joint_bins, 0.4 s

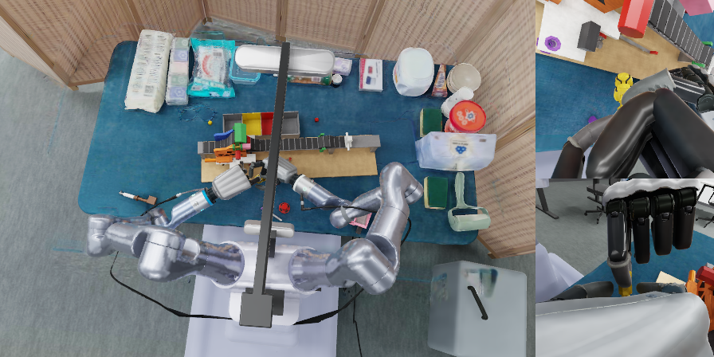R joints 58 -97 -2 -95 -72 58 9, 273 65 118, -47 78 -40, 80 57 17, 28, tips -12 99 118, -23 129 134, -28 81 85, -45 82 78, -63 85 73. L joints -10 -95 -17 -81 141 67 21, 268 70 123, 26 -57 -78, 36 -70 62, 15, tips -6 94 115, 14 115 144, 16 84 79, 34 89 74, 51 87 66. Camera -70 -10 1304, 29 3 -96, 9 -100 0

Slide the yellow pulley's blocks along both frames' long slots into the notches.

154 171 139 100 157 106 124 85 128 128 128 128 128 128 128 128 128 128 128 128 128 128 128 128 128 128 128 128 128 128 0 128 128 128 128 128 128 128 128 128 128 128 128 128 128 128
